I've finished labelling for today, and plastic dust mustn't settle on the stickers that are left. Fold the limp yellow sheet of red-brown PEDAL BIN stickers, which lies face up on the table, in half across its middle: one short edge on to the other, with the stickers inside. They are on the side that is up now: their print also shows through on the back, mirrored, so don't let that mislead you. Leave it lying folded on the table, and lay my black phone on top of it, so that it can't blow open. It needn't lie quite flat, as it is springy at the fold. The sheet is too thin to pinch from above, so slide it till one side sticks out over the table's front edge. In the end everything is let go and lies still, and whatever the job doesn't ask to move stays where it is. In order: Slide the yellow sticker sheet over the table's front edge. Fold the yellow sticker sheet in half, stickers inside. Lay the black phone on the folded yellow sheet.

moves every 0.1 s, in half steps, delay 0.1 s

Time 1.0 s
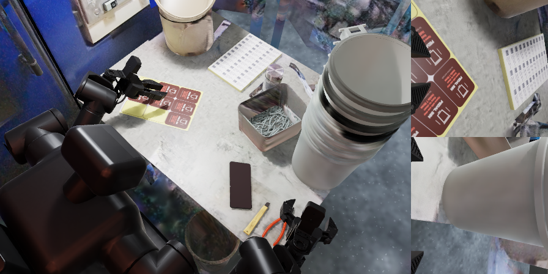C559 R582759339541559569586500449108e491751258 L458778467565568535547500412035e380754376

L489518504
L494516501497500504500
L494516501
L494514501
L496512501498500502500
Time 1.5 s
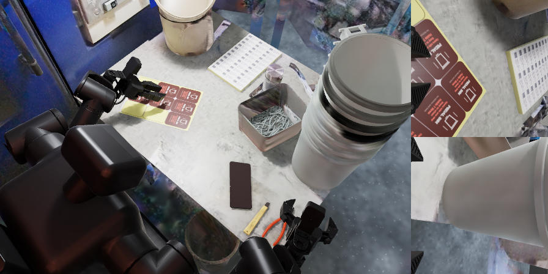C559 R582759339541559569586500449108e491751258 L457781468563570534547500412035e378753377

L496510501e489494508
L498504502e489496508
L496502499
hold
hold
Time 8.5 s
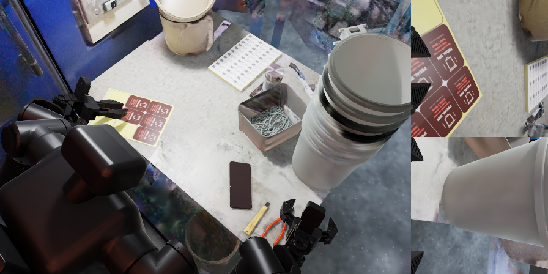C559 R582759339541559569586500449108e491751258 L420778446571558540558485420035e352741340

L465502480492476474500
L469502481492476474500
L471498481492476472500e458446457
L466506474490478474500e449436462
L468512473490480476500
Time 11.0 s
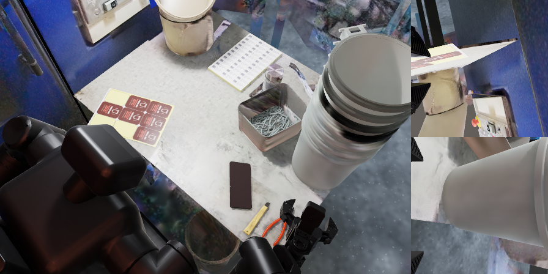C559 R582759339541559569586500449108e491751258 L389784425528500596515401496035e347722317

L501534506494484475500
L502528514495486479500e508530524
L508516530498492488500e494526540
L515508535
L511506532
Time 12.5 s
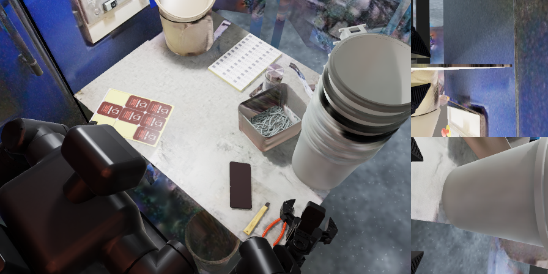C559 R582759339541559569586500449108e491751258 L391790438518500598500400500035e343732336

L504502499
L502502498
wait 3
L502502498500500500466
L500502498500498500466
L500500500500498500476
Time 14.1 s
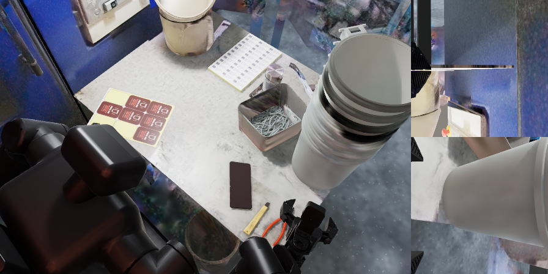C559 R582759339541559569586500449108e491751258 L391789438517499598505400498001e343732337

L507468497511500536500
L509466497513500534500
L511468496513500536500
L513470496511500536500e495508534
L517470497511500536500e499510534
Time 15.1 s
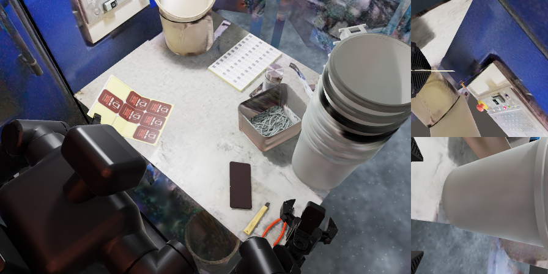C559 R582759339541559569586500449108e491751258 L401770437523488597566429476001e343736346

L510482502510496538500
L515478504512498538500
L520480503512498538500
L520480501513496536500
L520480501513496536500
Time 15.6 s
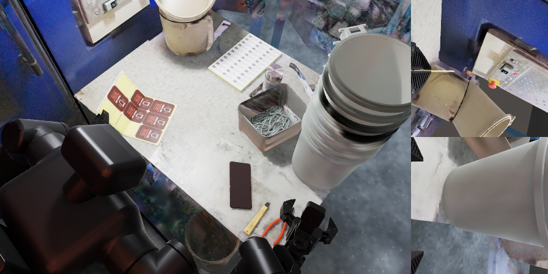C559 R582759339541559569586500449108e491751258 L409765436527486595587462470001e345734338

L522480501513498536500e490490498
L522480499515498537500e480486509
L527478496515500537500
L525482496513498536500
L523482495513498536500e477478505
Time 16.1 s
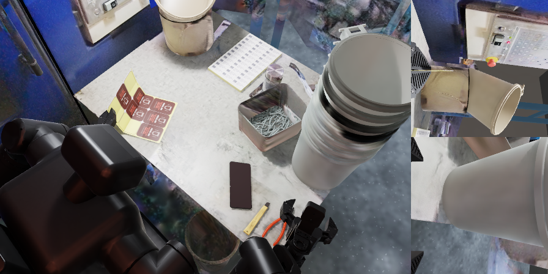C559 R582759339541559569586500449108e491751258 L416760434532485594595498468001e343731336

L523484494513498536500e471474516
L530484490513500536500
L528488490513500536500
L526488492513500534500e480478509
L524492492513498534500e477480517
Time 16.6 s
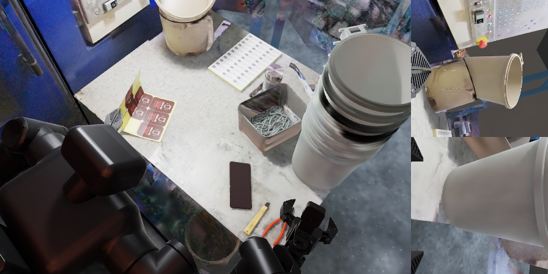C559 R582759339541559569586500449108e491751258 L423758433536486592590531470001e339727335

L530494489513500536500
L530500489511500536500
L530502490511500536500
L528506488511500534500e492494511
L528506488513500534500e491496517
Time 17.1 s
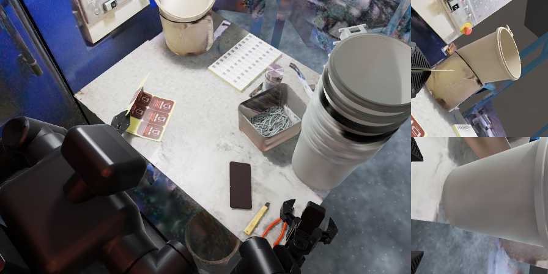C559 R582759339541559569586500449108e491751258 L430759430540488591574563475001e337724336

L530508487513502536500
L530512489511500534500
L528514490511500534500
L528516490511500534500e506514513
L528518492511498534500e507518517
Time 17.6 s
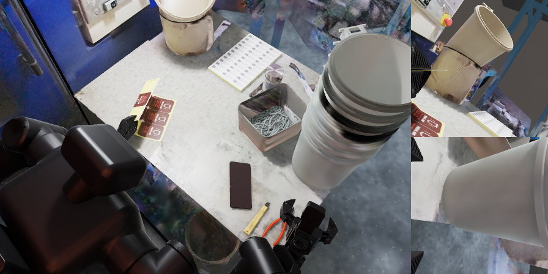C559 R582759339541559569586500449108e491751258 L437764427544493590544589486001e338727338

L532518489511500534500
L528522488511500534500
L526526490511500536500
L524526492505500521500
L524522492
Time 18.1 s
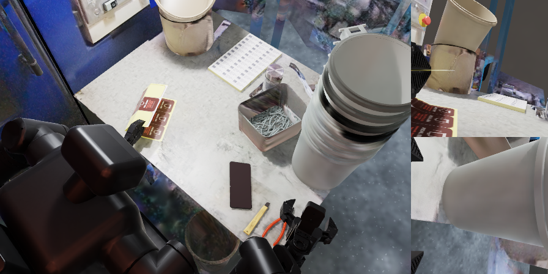C559 R582759339541559569586500449108e491751258 L443769425546497589519598494001e341731340

L519526493e514520514
L517526495e513520518
L515520494
L511516496
L509514497
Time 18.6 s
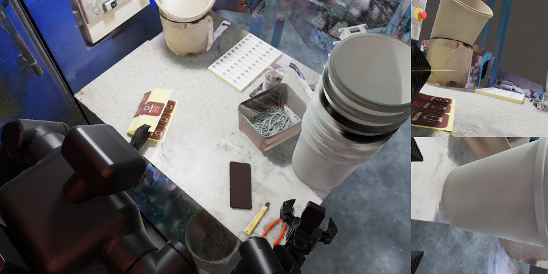C559 R582759339541559569586500449108e491751258 L447774424546497589519598493001e344735342

L509514497
L509512497
L507512497e504508515
L507512497e503508517
L507508497
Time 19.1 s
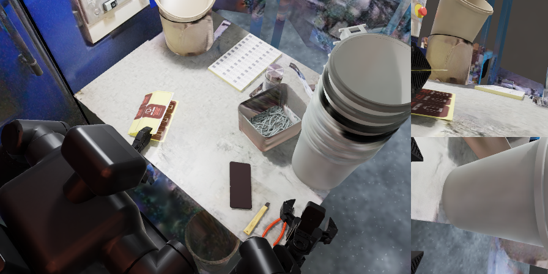C559 R582759339541559569586500449108e491751258 L448778424545497589519598493001e346737343

L504502499
hold
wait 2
L502500500500500498514
L500500500500500498513
L500500500500500500510
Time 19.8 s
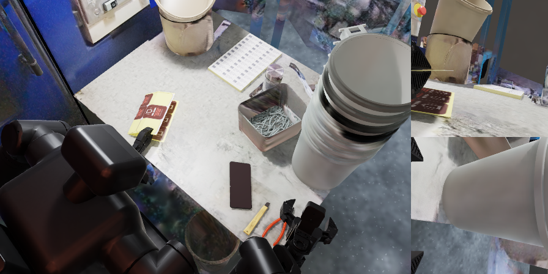C559 R582759339541559569586500449108e491751258 L448778424546497589520598493010e346737344

hold
hold
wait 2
L488498476
L477496454
L472498443
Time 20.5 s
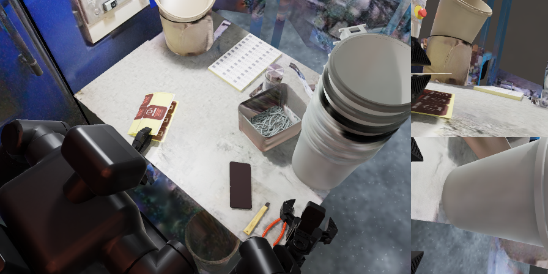C559 R582759339541559569586500449108e491751258 L446777420545496589520598494013e345736342

L472494445500500502500
L483496467
L490492476503500509500e488488502
L489480478510500516500e487488504
L494474477510502524500
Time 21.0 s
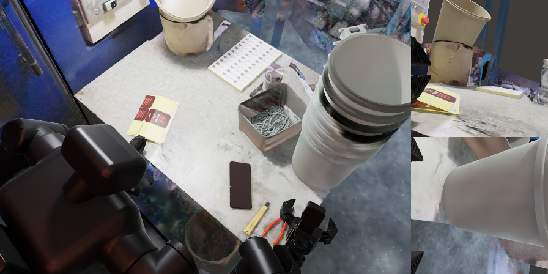C559 R582759339541559569586500449108e491751258 L442774411546496589513599498013e341731338

L494470485511500530500
L498466490513500530500
L498468490514500528500
L497484493508500515500
L499498496
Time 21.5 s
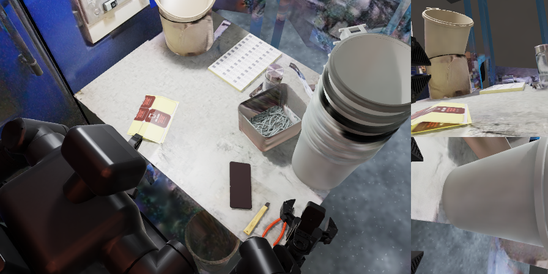C559 R582759339541559569586500449108e491751258 L441766409546497588490599509013e340729338

hold
hold
hold
L519502495490508513540
L540502490482516524540
L549498487480518523540
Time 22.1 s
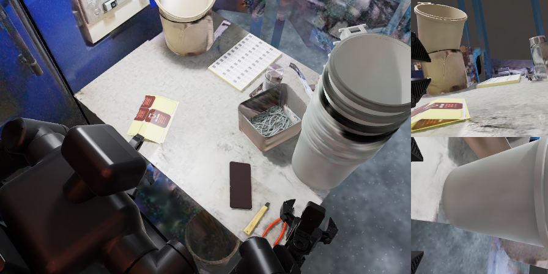C559 R582759339541559569586500449108e491751258 L445767408551507586480598503041e339729340

L549498487480518523540
L548494491480518523540
L547490495480518521539
L549488496480518521525
L550488494482518522513
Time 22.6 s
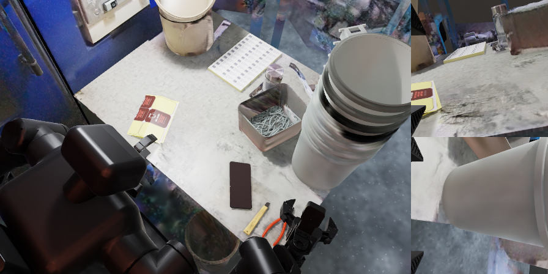C559 R582759339541559569586500449108e491751258 L457769403559538571457590488099e339731348

L551486496482518522500
L551488498482518522500
L553482500485518520500
L553484498484518522500
L555484498482518522500
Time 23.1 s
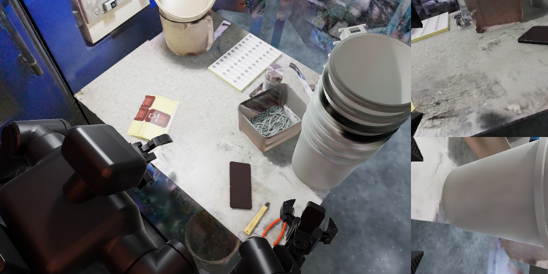C559 R582759339541559569586500449108e491751258 L468770399557564551435573481103e350741360

L557482501483516520500
L561486497485516520500
L568494490484518522500e624542564
L573498483485516520500
L574502481485516518500
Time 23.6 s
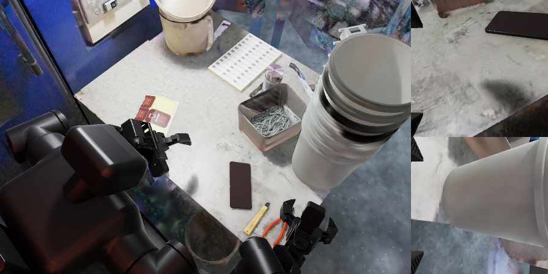C559 R582759339541559569586500449108e491751258 L482770395547583530418554480103e376753374

L555504482488512512500
L553506484490510513500
L559512471485514516500e586486558
L561508475488512514500e576464599
L557508483491512517500
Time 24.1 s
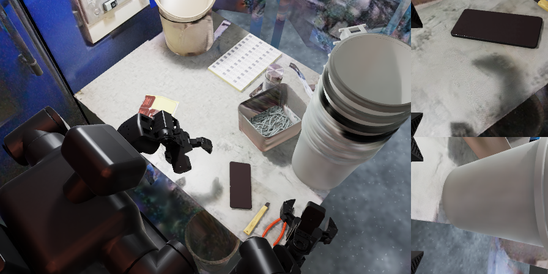C559 R582759339541559569586500449108e491751258 L498773387536593510409538484103e401751387

L563510475489514519500
L555508482491512517500
L556508480489512517500e578458532
L563512475487512518500
L558508481490510515500
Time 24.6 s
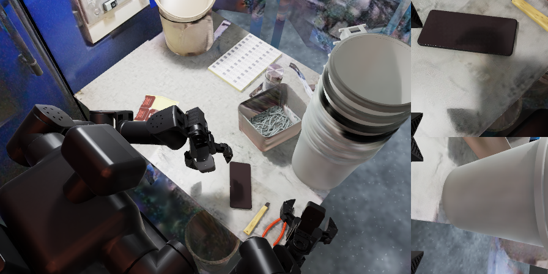C559 R582759339541559569586500449108e491751258 L511776381523597497403522491103e419741399

L556510476487512516500e575454510
L556512476487512516500e579444512
L555508486492510515500
L533504493495506509500
L527504494495504507500
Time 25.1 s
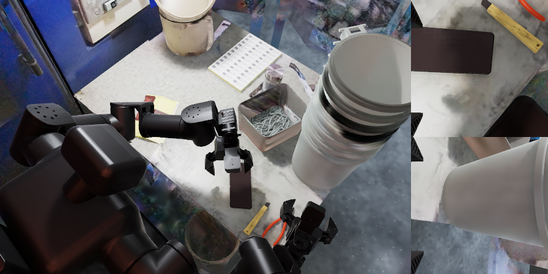C559 R582759339541559569586500449108e491751258 L523779375508598484400508499103e437730399

L528506490495504507500e537456510
L528502488495504505500e539450512
L522502501499504506500
L519504497497504506500
L517502497
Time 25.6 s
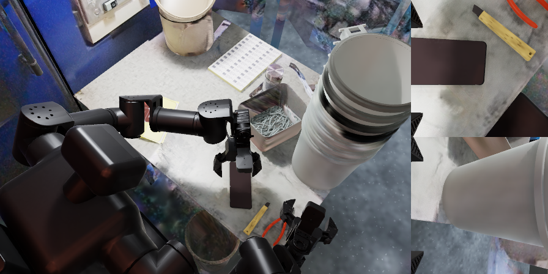C559 R582759339541559569586500449108e491751258 L528780372503598480400503502103e444723399

L515502496498502502500e521466507
L513500494497504504500e523460510
L511502508503504505500
L512502500500502502500
L509500497
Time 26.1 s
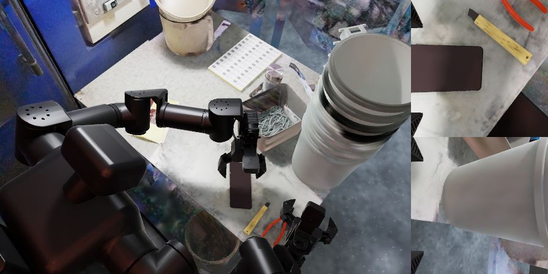C559 R582759339541559569586500449108e491751258 L531780371499597478400500504103e449717399

L504498501e505484505
L504496499e505486507
L501498506
hold
hold
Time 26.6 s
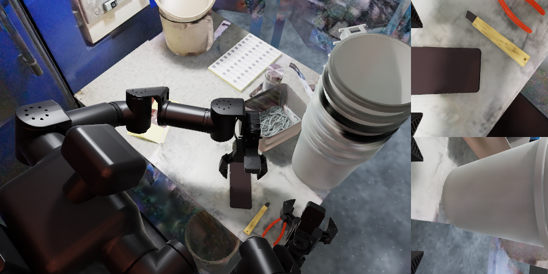C559 R582759339541559569586500449108e491751258 L531780371499597478400500504103e450716399

hold
hold
L501520494
L500534490
L496538487
L498530490e504492499
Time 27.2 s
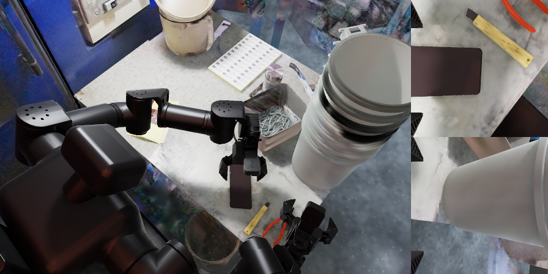C559 R582759339541559569586500449108e491751258 L531785370500597477400501503103e450717398

L499526494e506488503
L499522506
L497516504
L498512500
L500514500
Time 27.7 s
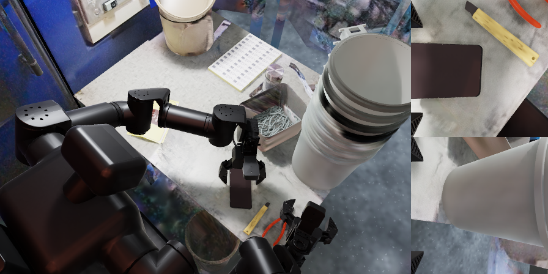C559 R582759339541559569586500449108e491751258 L531790369500597477400500503103e450716398

L500516500
L500516500e506490501
L498512498e506488503
L499504506
hold
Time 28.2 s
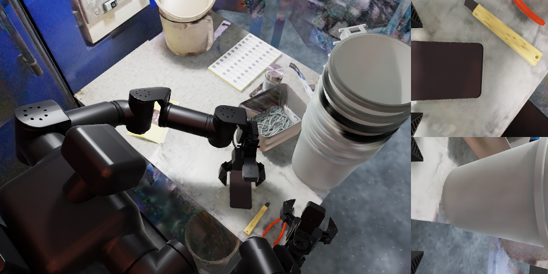C559 R582759339541559569586500449108e491751258 L531792369499597477400500504103e451715398

hold
hold
L500500502500500500462
L500500502500500500462
L500500500500500500468
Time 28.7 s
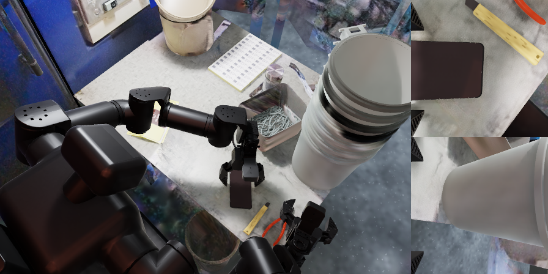C559 R582759339541559569586500449108e491751258 L531792370499597477400500504079e451715398

L500500500500500500485
L500500500500500500489
L500500500500500500488
L500500500500500500488
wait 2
L495476503
L491450507
L478438523500504502490
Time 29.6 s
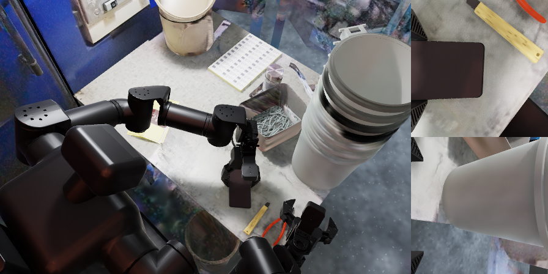C559 R582759339541559569586500449108e491751258 L530789371499597478400499503078e449714401

L462440535501508504490
L452460547501508504490
L453472543500508502490
L453480541500508502490e464476547
L453486541500506502490e463472545
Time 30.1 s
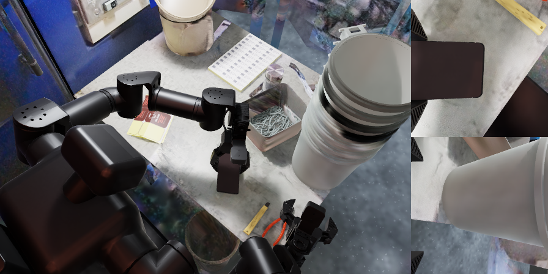C559 R582759339541559569586500449108e491751258 L518780380493597477401496510078e441711411

L450492549504506503490
L450498545502506502490
L449496543502506502490
L446496546502506502490
L448496545500506502490
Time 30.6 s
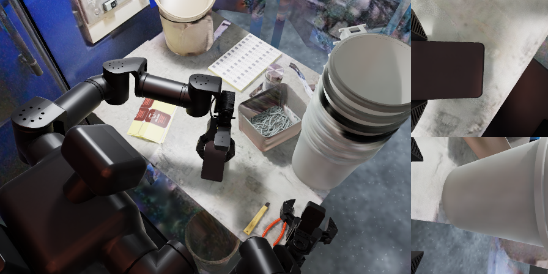C559 R582759339541559569586500449108e491751258 L505779393490597480401493515078e430707421

L449496543500506502490e459478528
L447496544501504504490e459474528
L448496549502504502490
L448498547502506502490
L446498546501506504490
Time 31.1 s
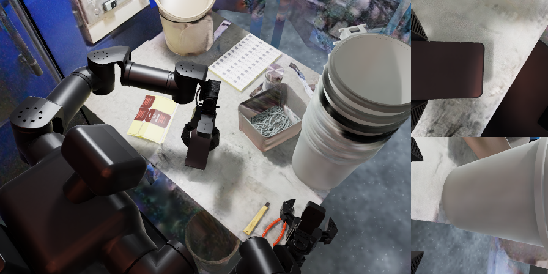C559 R582759339541559569586500449108e491751258 L491779405487597480402491519078e419703427

L449496543499506504490
L448496545500504502490
L448498549502504502490e461476516
L448498547502504502490e465474515
L450496547502506502490
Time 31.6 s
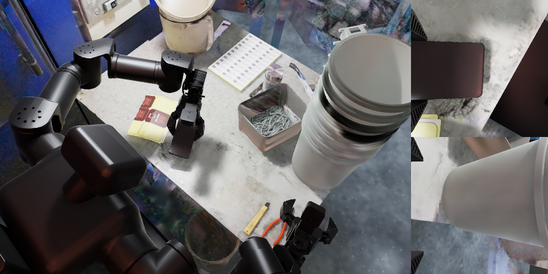C559 R582759339541559569586500449108e491751258 L476778417484597481404488524078e408700431

L448496549501504504490
L448498547501504504490
L448498547502504502490
L446498548502504502490
L448498549502504502490
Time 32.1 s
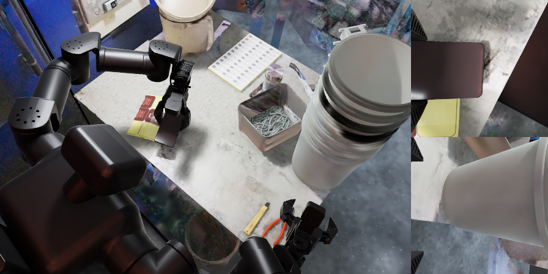C559 R582759339541559569586500449108e491751258 L464778428481597483405486528078e401698432

L452504545499504504490e481484505
L457508540499504504490e489484504
L464506537
L476504525
L481506517502502500490
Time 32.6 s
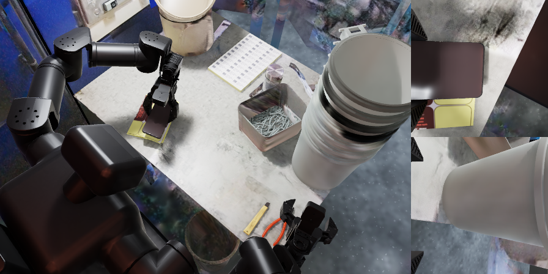C559 R582759339541559569586500449108e491751258 L454780437478596483406484530078e397696433

L483508516
L484510514
L486508512500502502490
L489508508e506488501
L491506509e506486503
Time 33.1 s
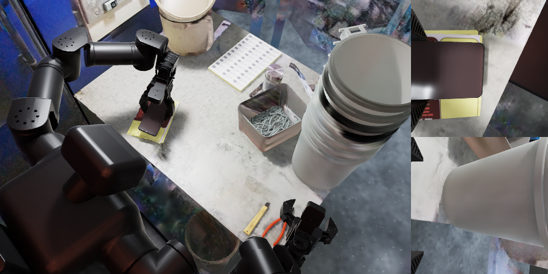C559 R582759339541559569586500449108e491751258 L450782440478596483407484532078e396696433

L492502511
L493504509
L495504507
L495502503
hold
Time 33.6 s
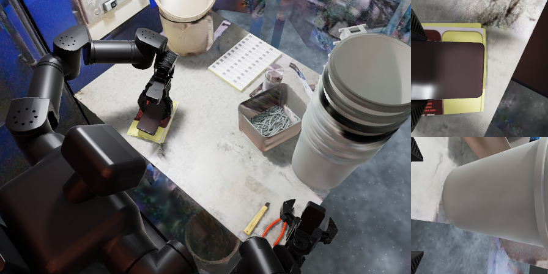C559 R582759339541559569586500449108e491751258 L449783442477596484407483532078e396695433

hold
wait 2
L502508500
L502514502
L502514502
L504510503500498502490
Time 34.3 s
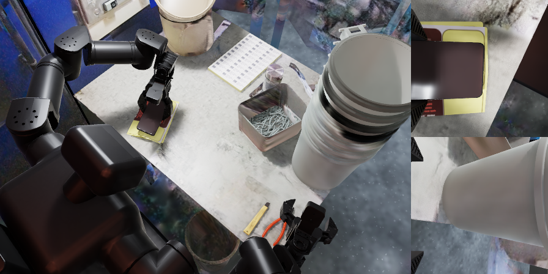C559 R582759339541559569586500449108e491751258 L449785442477596484407483532078e397695433

L504512501
L502512498
L500512500
L502506500
hold
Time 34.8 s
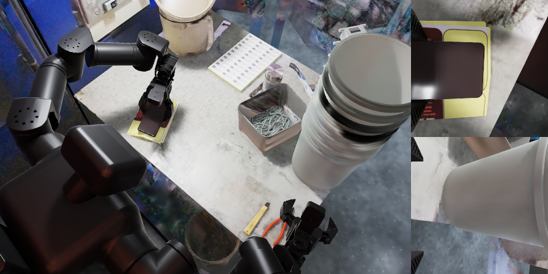C559 R582759339541559569586500449108e491751258 L449787442477596484406483531078e398696433

hold
hold
L500500500500500500521
L500500500500500500521
L500500500500500500518
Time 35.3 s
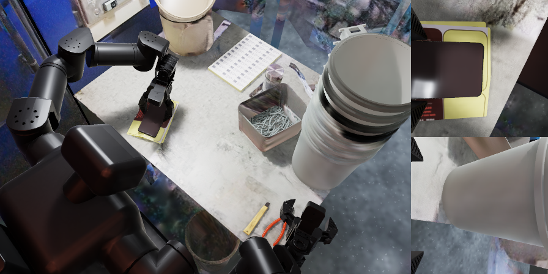C559 R582759339541559569586500449108e491751258 L449787442477596484407483531090e399696433

L500500500500500500508
hold
hold
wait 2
L506476503500500498500
L509450505499500496500
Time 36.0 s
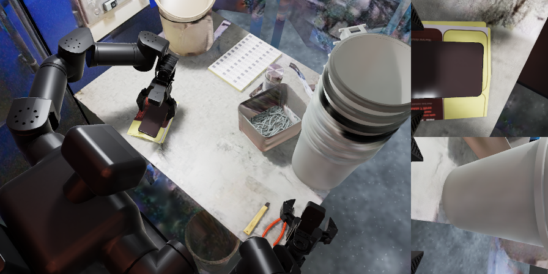C559 R582759339541559569586500449108e491751258 L449786442477596483407483531098e397695433

L511430510498500490500
L509422509496500485500
L507414507495500479500
L505408507494500475500
L501442506496500485500
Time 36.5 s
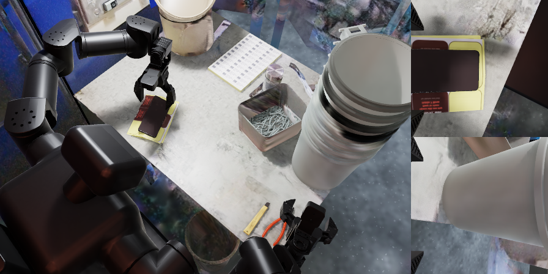C559 R582759339541559569586500449108e491751258 L451765444492597478405499532098e391690434

L501480504
hold
hold
hold
hold
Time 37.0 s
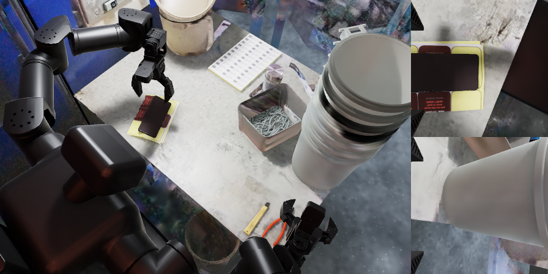C559 R582759339541559569586500449108e491751258 L451764444493597478405500532098e388688434

hold
hold
hold
hold
hold
